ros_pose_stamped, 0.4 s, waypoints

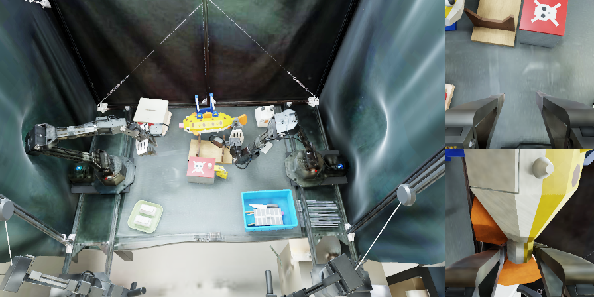R 217 -133 131, 100 3 2, -2 1 100, 29. L 48 244 160, 2 -46 -89, -100 -4 0, 40. Camera -690 -14 1340, 53 -3 -85, -4 -100 1
right_pose: {position: {x: 0.2174, y: -0.1335, z: 0.1311}, orientation: {x: 0.485, y: 0.504, z: 0.510, w: 0.501}}
right_gripper: {position: 0.0291}
left_pose: {position: {x: 0.0484, y: 0.2436, z: 0.1597}, orientation: {x: 0.700, y: -0.673, z: 0.172, w: 0.166}}
left_gripper: {position: 0.0397}

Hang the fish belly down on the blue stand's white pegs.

right_pose: {position: {x: 0.2312, y: -0.1302, z: 0.1275}, orientation: {x: 0.483, y: 0.499, z: 0.519, w: 0.498}}
right_gripper: {position: 0.0000}
left_pose: {position: {x: 0.0484, y: 0.2437, z: 0.1594}, orientation: {x: 0.701, y: -0.672, z: 0.172, w: 0.165}}
left_gripper: {position: 0.0400}
